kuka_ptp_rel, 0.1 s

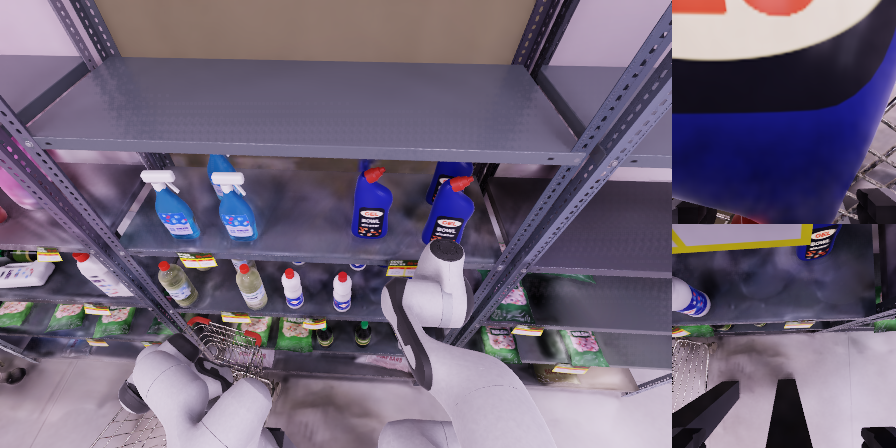R joints -1 -39 1 -158 1 121 46, 334 -227 317, 4 0 -100, -2 -100 0, 78. L joints 58 100 -2 -84 -150 149 55, 221 515 -412, 44 18 -88, -35 94 2, 74. Camera -82 -20 1149, 64 4 -76, 5 -100 0

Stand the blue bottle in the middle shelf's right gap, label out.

R: GRIP(78.0)
L: PTP_REL {A1 -0.03, A2 0.05, A3 0.00, A4 -0.01, A5 -0.06, A6 -0.05, A7 0.05}
L: GRIP(73.9)
